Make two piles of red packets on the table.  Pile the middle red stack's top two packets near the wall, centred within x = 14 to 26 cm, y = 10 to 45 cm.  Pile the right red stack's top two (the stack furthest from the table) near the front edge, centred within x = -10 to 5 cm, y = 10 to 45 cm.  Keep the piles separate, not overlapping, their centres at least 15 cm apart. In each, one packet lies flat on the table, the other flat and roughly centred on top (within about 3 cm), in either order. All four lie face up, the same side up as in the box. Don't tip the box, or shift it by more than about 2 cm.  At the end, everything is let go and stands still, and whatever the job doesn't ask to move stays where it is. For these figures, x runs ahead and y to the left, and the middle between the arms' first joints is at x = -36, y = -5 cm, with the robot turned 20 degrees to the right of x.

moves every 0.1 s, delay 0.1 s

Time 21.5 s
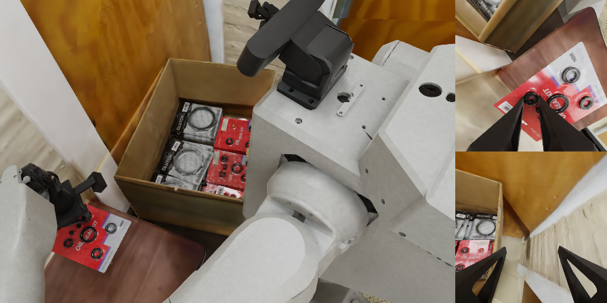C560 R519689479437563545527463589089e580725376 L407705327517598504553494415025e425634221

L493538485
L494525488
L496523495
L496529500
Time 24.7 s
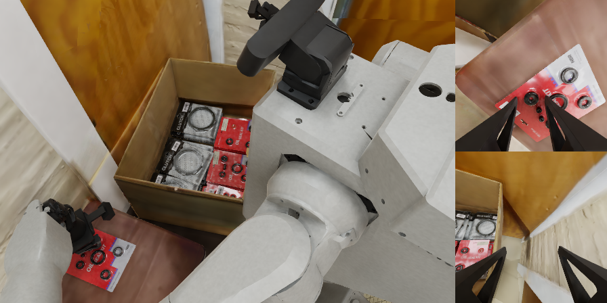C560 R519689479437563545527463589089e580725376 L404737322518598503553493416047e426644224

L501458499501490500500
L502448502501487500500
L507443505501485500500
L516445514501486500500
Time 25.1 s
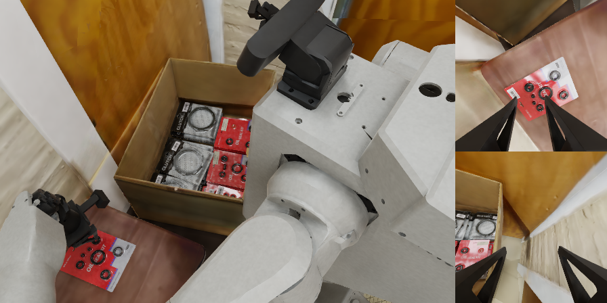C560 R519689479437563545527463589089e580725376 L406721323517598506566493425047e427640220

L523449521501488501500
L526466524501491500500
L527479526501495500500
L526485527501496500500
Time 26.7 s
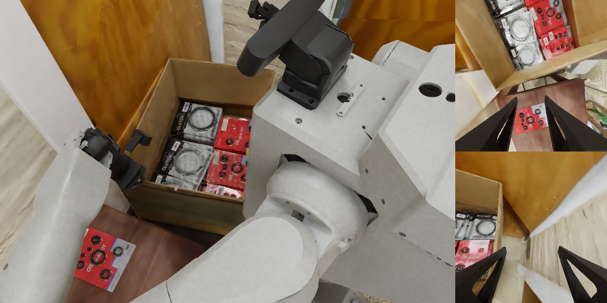C560 R519689479437563545527463589089e580725376 L437701353517597515580495441047e417639238

L529494534508498497500e487484526
L530494531506500497500e488490528
L525495529505500498500
L525497529505499498500
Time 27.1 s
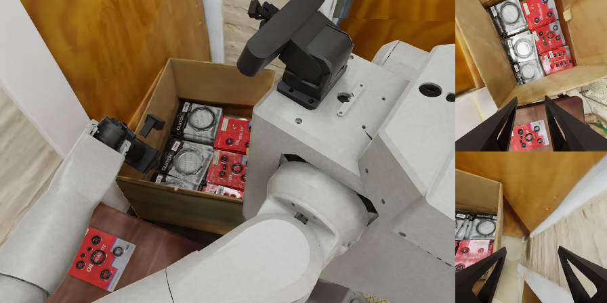C560 R519689479437563545527463589089e580725376 L447700365520595525582498443047e413633247

L520499519503500498500
L520503517501500498500
L523504522502499498500
L528505526502500498500
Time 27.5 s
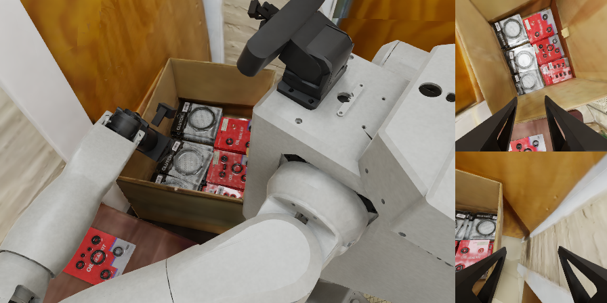C560 R519689479437563545527463589089e580725376 L454700374522593530583498444047e411634255

L522502519
L521507517501501500500
L521511520
L526515523
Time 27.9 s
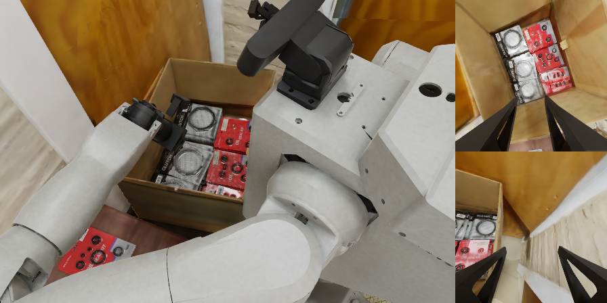C560 R519689479437563545527463589089e580725376 L462701383522592534583501445047e409635266

L523510516
L520513515
L519520516498500500500
L522526518
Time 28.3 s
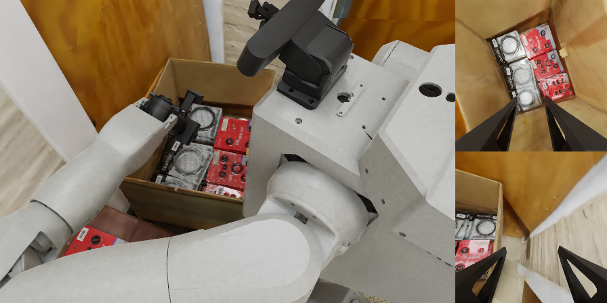C560 R519689479437563545527463589089e580725376 L470707390522592533583501444047e409638278

L522516513498502500500
L519519510497502500500e503508526
L515524511497501501500
L514531514497501502500
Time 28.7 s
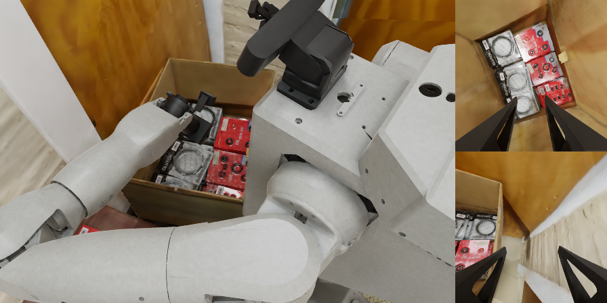C560 R519689479437563545527463589089e580725376 L477715396522593530582499443047e410642289

L517522508497502500500
L516525504497502500500
L513529506497502500500
L511534508497502501500
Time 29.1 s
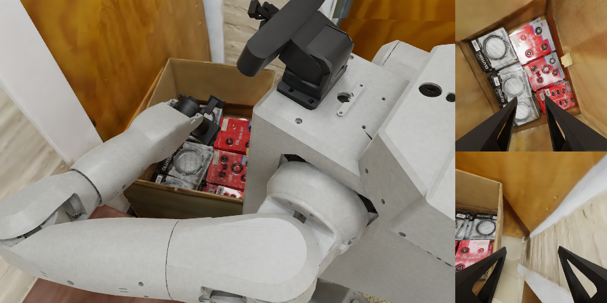C560 R519689479437563545527463589089e580725376 L483725399521594526581498441047e412647298

L511525505
L514525503498502500500e510523510
L512530504498502500500e512527509
L511538504497502500500
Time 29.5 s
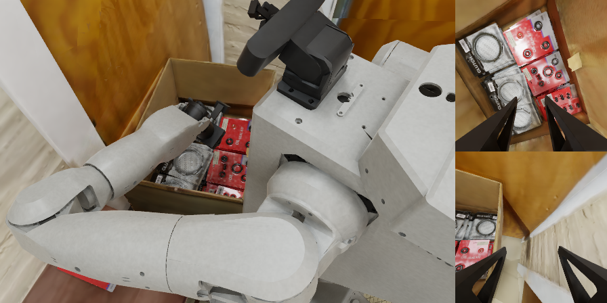C560 R519689479437563545527463589089e580725376 L486736402520595524579499439047e416653304

L512529499497502499500
L512525503498502500500
L511525505498502500500e513523509
L508528507e514526508
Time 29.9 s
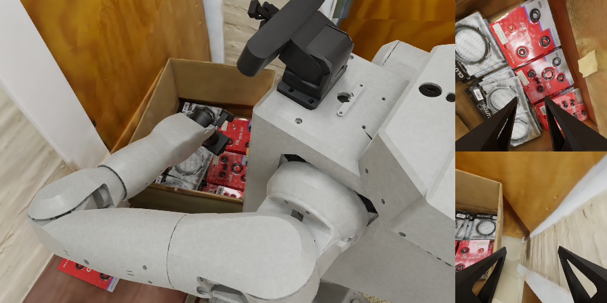C560 R519689479437563545527463589089e580725376 L489748403520596520578497437047e420660308

L512527501497501499500
L510518496497501499500
L507510500e508514501
L504509503500501500500e508515499
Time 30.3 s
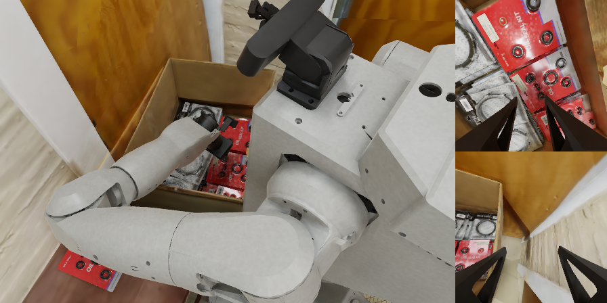C560 R519689479437563545527463589089e580725376 L492757404520596517577495436047e424667311

L503511502
L504514497497500500500
L506511497
L505507500499501500500e506510501
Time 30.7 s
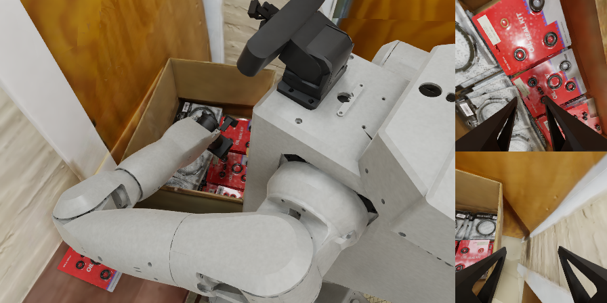C560 R519689479437563545527463589089e580725376 L492760406519597517577496436047e426670311

L504507500e506510500
L503509499
L503507499498500500500
L502503500
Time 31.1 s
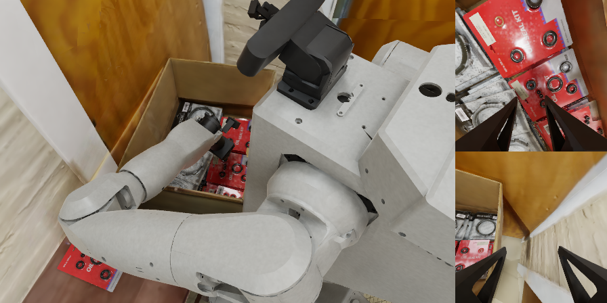C560 R519689479437563545527463589089e580725376 L493762406519597516576496435047e427673312

L502501500
hold
L501500498
L500500498
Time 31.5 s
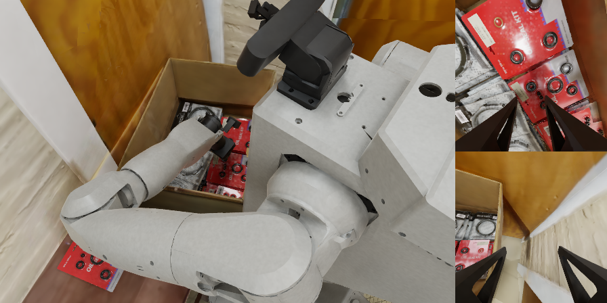C560 R519689479437563545527463589089e580725376 L494763406519597516576496435047e428673313

L500500498
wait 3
L500509499498503501500
L500517500497506503500
L501521503497506504500
L503517508499504503500e513514509
L503513507e512517502
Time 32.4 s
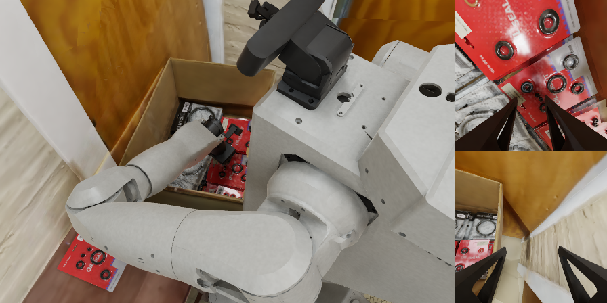C560 R519689479437563545527463589089e580725376 L494770405516598509572495431047e430674316

L504513500
L505511496
L502507500
L501504502
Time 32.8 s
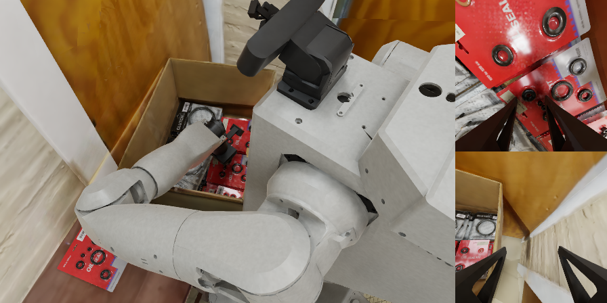C560 R519689479437563545527463589089e580725376 L495774405516598509572495430047e433678317

L502503503e506509497
L502503503e506510496
L502504500
L501503498499500500460
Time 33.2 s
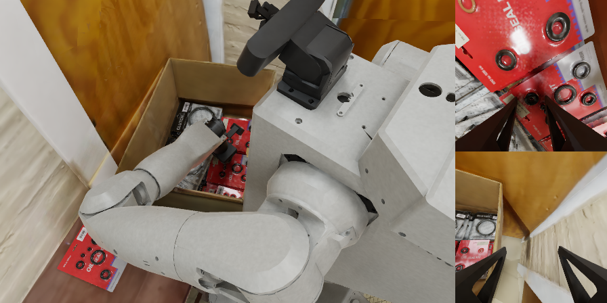C560 R519689479437563545527463589089e580725376 L495774407516598510571496430047e434680316

L500502499499500500460
L499501501500500500468
L499500501500500500477
L499500500500500500477
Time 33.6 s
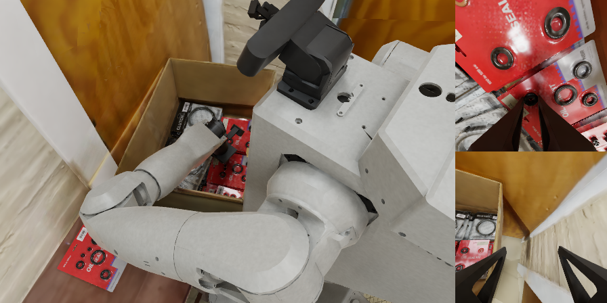C560 R519689479437563545527463589089e580725376 L495775406516598509571495430024e434680316

L499500500500500500477
L501498500
L501494500
L502488500501500499490
L502483500503500498490
L501479502504500498490
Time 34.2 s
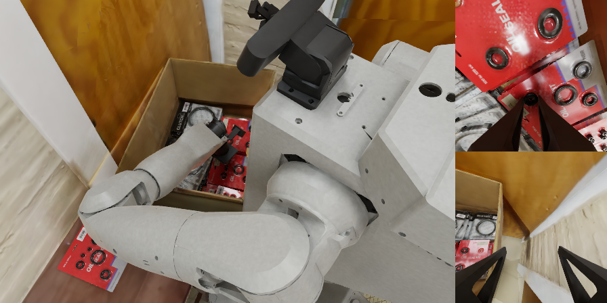C560 R519689479437563545527463589089e580725376 L497774405517598509571494430024e433679316

L496478500
L496486500
L496491503
L499498502
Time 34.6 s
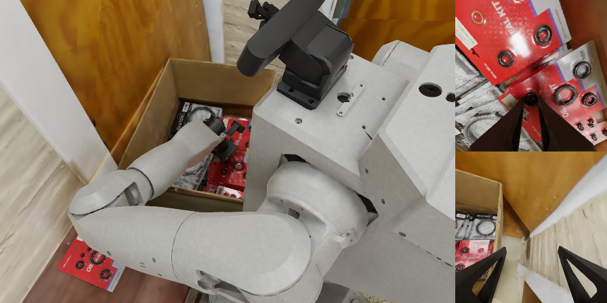C560 R519689479437563545527463589089e580725376 L496767406519598511571495430024e430676315

hold
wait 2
L491493503
L482486506
L469476510499500501490
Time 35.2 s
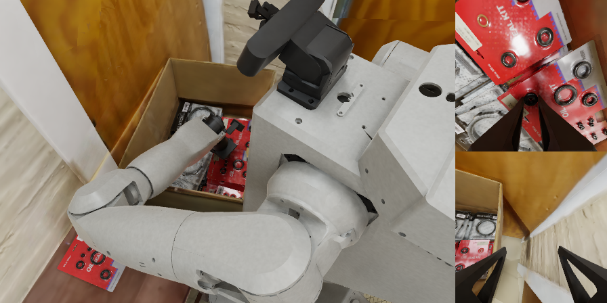C560 R519689479437563545527463589089e580725376 L496766406519598511571494430024e429674315

L458467514e484472500
L460454513501501502490e480464498
L467447507501502502490
L478440501501504500490
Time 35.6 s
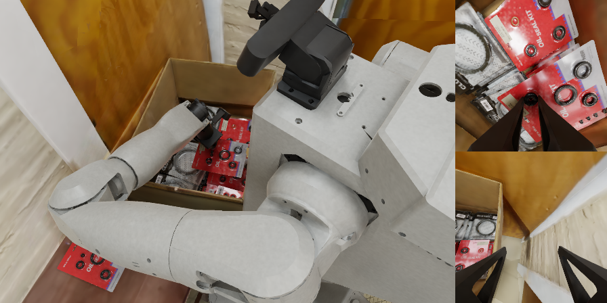C560 R519689479437563545527463589089e580725376 L483753410518598510570495429024e423663315

L484438499502504498490
L486438497503504497490e483467483
L485439497503504498490e485470481
L481441494502504499490
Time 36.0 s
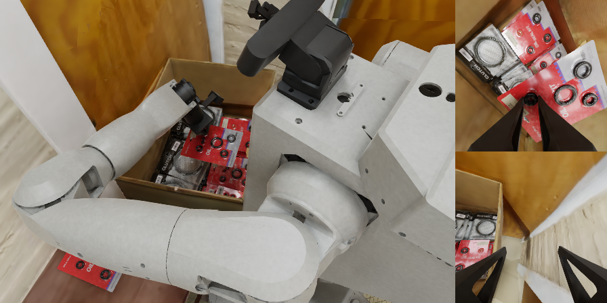C560 R519689479437563545527463589089e580725376 L478729409522597511565494425024e416647311

L481444490501504499490
L474445484501503501490
L468450476500503502490
L468465473499502503490e490476466
